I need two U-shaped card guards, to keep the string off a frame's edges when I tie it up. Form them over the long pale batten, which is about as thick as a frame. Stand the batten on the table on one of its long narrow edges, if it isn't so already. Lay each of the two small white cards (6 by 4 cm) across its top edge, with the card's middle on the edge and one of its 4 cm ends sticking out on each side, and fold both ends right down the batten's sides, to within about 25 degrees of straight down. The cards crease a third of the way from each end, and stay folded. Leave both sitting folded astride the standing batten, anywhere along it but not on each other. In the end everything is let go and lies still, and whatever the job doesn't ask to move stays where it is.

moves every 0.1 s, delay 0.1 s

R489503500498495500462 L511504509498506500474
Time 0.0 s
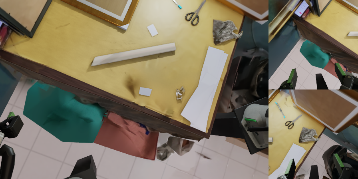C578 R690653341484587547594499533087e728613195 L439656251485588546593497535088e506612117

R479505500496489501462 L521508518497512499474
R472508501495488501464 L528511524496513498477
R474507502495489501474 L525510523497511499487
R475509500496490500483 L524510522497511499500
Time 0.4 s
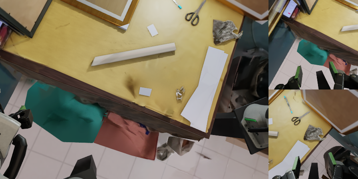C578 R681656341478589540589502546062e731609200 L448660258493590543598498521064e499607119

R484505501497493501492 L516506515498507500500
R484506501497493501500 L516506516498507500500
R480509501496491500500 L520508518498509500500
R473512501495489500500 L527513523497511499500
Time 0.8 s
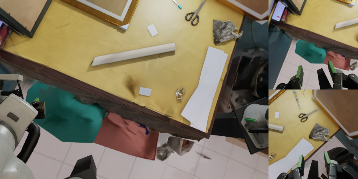C578 R673659341473591533583504556049e734604207 L456664265499592540600498508062e494602124

R483507503497493500500 L516508517498507500500
R485506502498494501500 L516507515498507500500
R482510499497491500500 L520509516498510500500
R474515500495489500500 L527515523496512500500
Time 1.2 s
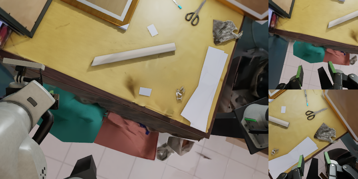C578 R664664340469592523574507567049e734599216 L466669272505593536600498492062e488596132

R483509504497493500500 L516509518498507500500
R485507503498493500500 L515508515498507500500
R483510499497491499500 L519510515498510500500
R476516500495490499500 L527516522497511500500
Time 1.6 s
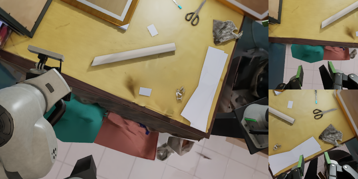C578 R657668341468593516566509575049e734595224 L473673278508594532598498481062e484592140

R484510503497493499500 L516510518498507500500
R485508502498493500500 L515509514498507501500
R483511499497491499500 L519511515498510501500
R476517500495490499500 L527517522497511501500
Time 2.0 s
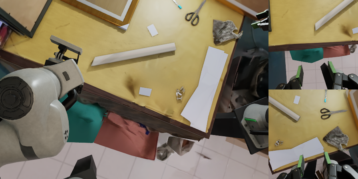C578 R650673341468595508556512582049e730591233 L481679285511596527595498468062e482588151

R484511504497494499500 L516511518498507500500
R486508502498493499500 L514509514498507501500
R484511499497490499500 L518511515498510501500
R477518500496490498500 L525519521497511501500
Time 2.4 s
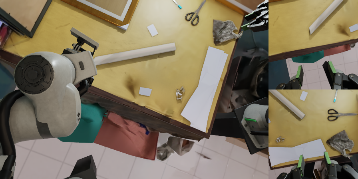C578 R642679341470596499544515588049e724588243 L491685292513597521589499454062e481586164

R485512504497494499500 L516513517498507501500
R486509502498493499500 L514510514498507501500
R484511500497491499500 L518512515498510502500
R477518501496490498500 L524520521497511502500
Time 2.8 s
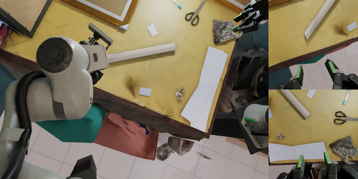C578 R635685341473596491534518592049e717586252 L498691299513598516582499442062e482586176

R484513503498493498500 L516515516498507501500
R488509501498493499500 L513511513499507501500
R486511499497491498500 L517513514499510502500
R479519501496490497500 L524522520497511502500
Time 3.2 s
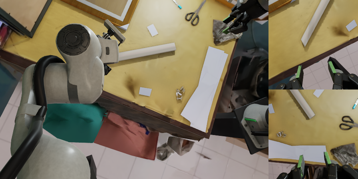C578 R629690341477596486524519595049e709586258 L505697304513598512575499433062e484587186

R483514503498493498500 L515516517498507502500
R486510501498493499500 L511512514499507502500
R486511499497491498500 L515514513499510502500
R479519501497490496500 L523524518498511503500
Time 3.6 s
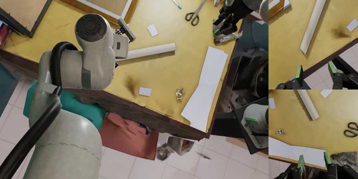C578 R623696341483596480513522597049e700587264 L512704310511599508565499424062e487590198

R484514503498494498500 L514518515498507502500
R487510501498494499500 L512513513499507502500
R487511500498491498500 L513515513499510502500
R479519501498489496500 L521526517498511503500
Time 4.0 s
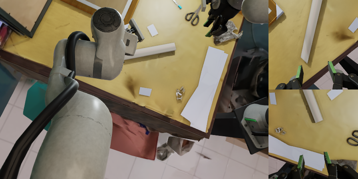C578 R616703342490596475500525597049e689590271 L519713316508600504552499415062e490595209

R484515502498493497500 L514520514499507502500
R488510502498494498500 L510516512500507502500
R488509501498492498500 L509516510499509503500
R483515500498492497500 L514523512499509503500
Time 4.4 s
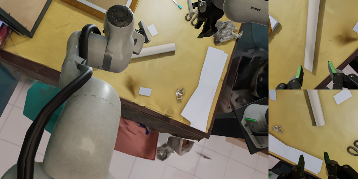C578 R610708342496596472491527596049e680593275 L524721320505600502543500410062e493600217

R486515502499493497500 L512520512499507502500
R494506502500496498500 L505508507500504501500
R496503501500496498500 L503506504500504501500
R495505500499496498500 L504508504500505501500
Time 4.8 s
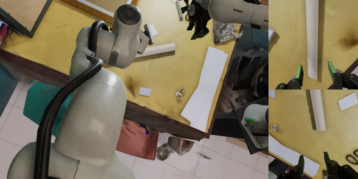C578 R605713342502596471483529594049e673597279 L528728324503600501534500406062e495605224

R493507501499496498500 L505510504499504501500
R495505502500497499500 L504508505500503501500
R497502501500497499500 L503505503500503501500
R497502500499497499500 L503505503500503501500
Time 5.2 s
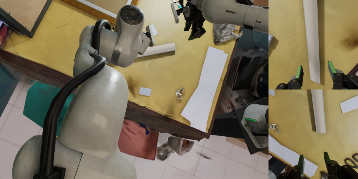C578 R603715342506595470479530593049e670600280 L530732325501600500529499404062e497608227

R496504500499497499500 L503506504500503501500
R496505501 L503507504500503501500
R498502501 L502503502
hold
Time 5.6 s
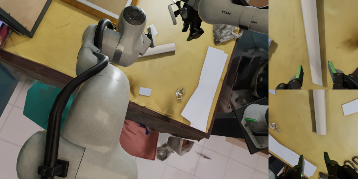C578 R602717342507595470477531592049e669601281 L531734326500600500525500403062e497609228

hold
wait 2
L500513499
L500525499500502500500
L501524500
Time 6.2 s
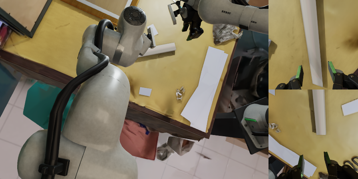C578 R602717342507595470477531592049e669601281 L531737326500600499524499403062e497610229

L501517501
L500510501500501500500
L500514500
L501512501
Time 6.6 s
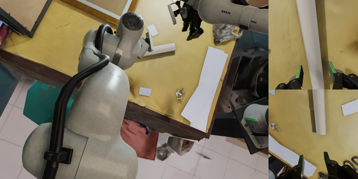C578 R602717342507595470477531592049e668601281 L531745325500600499523499403062e498614232

L501508502
L501506502
L501509501
L501509501
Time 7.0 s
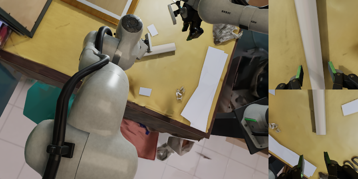C578 R602717342507595470477531592049e668601281 L531748325500600499522499403062e498615233

L501505501
L501505501
L501507501
L501506501
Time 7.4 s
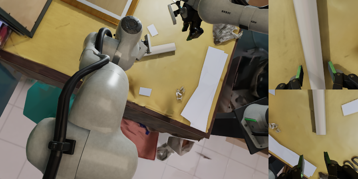C578 R602717342507595470477531592049e668601281 L531750325500600499522499403062e499616234

L500502502
L500499502500500500460
L500499500500500500460
L501500500500501500460
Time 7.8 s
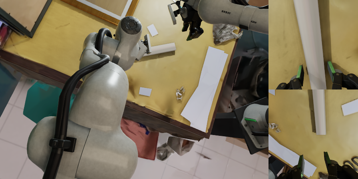C578 R602717342507595470477531592049e668601281 L531751326500600499522499403050e499617235

L501500500500500500460
L500500500500500500460
L500500500500500500461
L500500500500500500461
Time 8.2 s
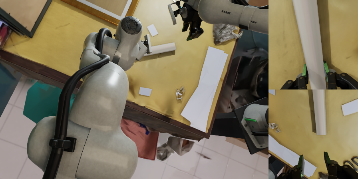C578 R602717342507595470477531592049e668601281 L531751326500600499522499402039e499617235

L500500500500500500461
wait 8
R499500499499500499500 L500495500
R498500498497500499500 L500490500
R495500498496500499500 L501481497507500502490
R493499497495501499500 L501475494513500503490
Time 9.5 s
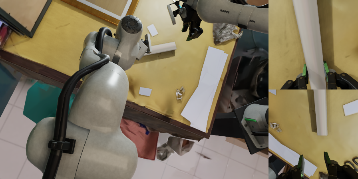C578 R601717342509594467477534591049e667603283 L531747327499600503522503402039e499614232

R490499496495501499500 L502475489518500504490
R489499495495501499500 L500478489518500505490
R488499494495501499500 L500481491519499505490
R487498493495502499500 L501482491519499504490
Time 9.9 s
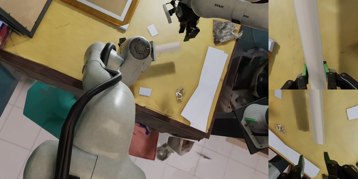C578 R597717340510591460478541589049e664606285 L532738323493596528521529407039e503605221

R482498493496502499500 L501483492519500504490
R480499492496501499500 L500485492519499505490
R476499489497500499500 L500491494517499504490
R485499493 L501492497513500503490
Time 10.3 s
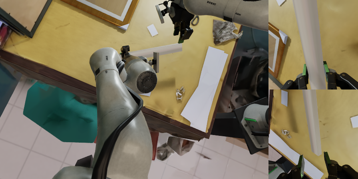C578 R590716337511589456480545587049e660610287 L532733319489587549519550415039e513602211

R483498493499501500500 L500496497512500502490
R491498495 L499493499509499502490
R481499491 L503493496513500503490
R475499489 L502492495516500503490
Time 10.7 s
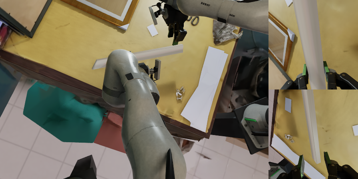C578 R584716335510588455481547586049e658613288 L532731318485578561516563424039e533611200

R479499491 L503492496514501502490e574572451
R484499493 L507493496514500502490e552569454
R486498494 L500493498512500501490
R481498491 L499493499510501501490
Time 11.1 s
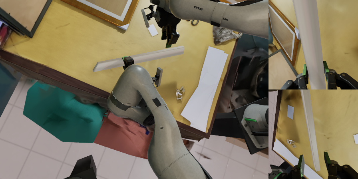C578 R575715331510588455481547586049e654616288 L533730315482563576514578438039e558638182

R485500493 L503496498508501501490e512533477
R490500496 L504495498508500501490
R492498496 L502494499507500501490
R492498495 L502495499506500501490
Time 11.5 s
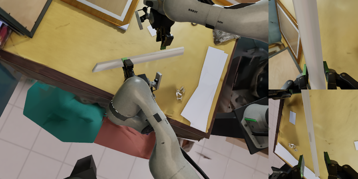C578 R571716329511589455481547586049e652618288 L533730314481556581512583445039e562650174

R492499496 L505496499505500500490
R492500496 L503495499505500500490
R492500496 L502496499506500501490
R494500496 L503496499505500500490
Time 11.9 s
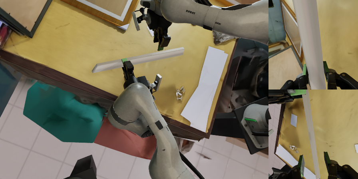C578 R568715328511589455481547586049e651619288 L533730314480550584510586451039e564658169

R497499498 L504495500503500500490e500503493
L503494501
L502495501
L502497501
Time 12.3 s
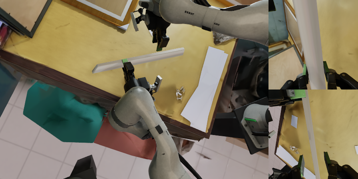C578 R567715327511589455481547586049e650620288 L533730313480548585510588453039e564661167

L503497501
L502497501
L501497501
L500498500
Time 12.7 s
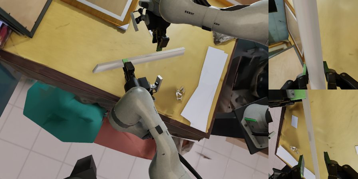C578 R567715327510588454481547586049e650620288 L533729314480547586510588454039e564661167

hold
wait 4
R501511494
R502521489
R502521490
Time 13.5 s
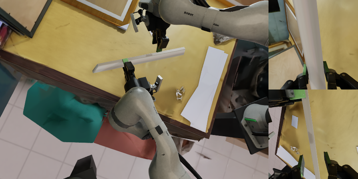C578 R567718326511588454481547586049e650620288 L533729314480547586510588454039e564661166

R502514493
R502509495
R502512493
R501511494
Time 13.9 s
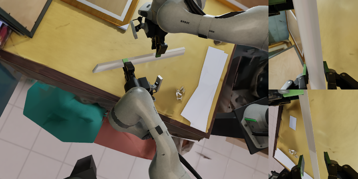C578 R568724323511588454481547586049e650620287 L533729314480547586510588454039e564661166

R500506496
R500504498
R501506497
R501507496
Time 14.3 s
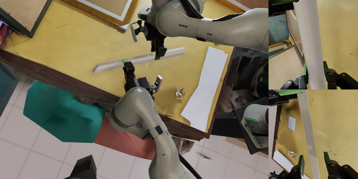C578 R568727321511588454481547586049e650620286 L533729314480547586510588454039e564661166

R500506496
R500504498
R500503498
R500503499500500500460
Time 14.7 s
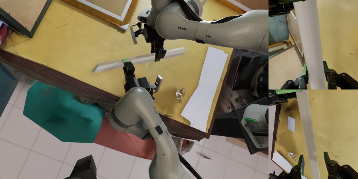C578 R568729320511588454481547586049e649620286 L533729314480547586510588454039e564661166

R500501499500500500460
R500501500500500501460
R500501500500500501461
R500500500500500500471
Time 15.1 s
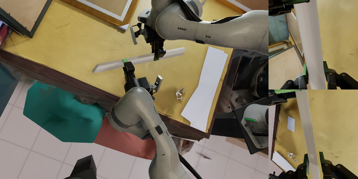C578 R568730320510588454481547586020e649620286 L533729314480547586510588454039e564661166

R500500500500500500480
R500500500500499500482
R500500500500499500483
R500500500500500500483
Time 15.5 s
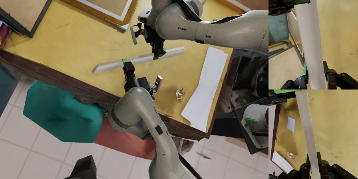C578 R568730320511588454481547586017e649620286 L533729314480547586510588454039e564661166

hold
hold
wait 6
L501501500500500500523
L501501500500500500523
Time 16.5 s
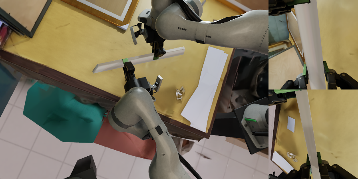C578 R568730320510588454481547586017e650620286 L533729314480547586510588454039e564661166

L500501500500500500523
L500500500500500500517
L499500500500500500508
hold
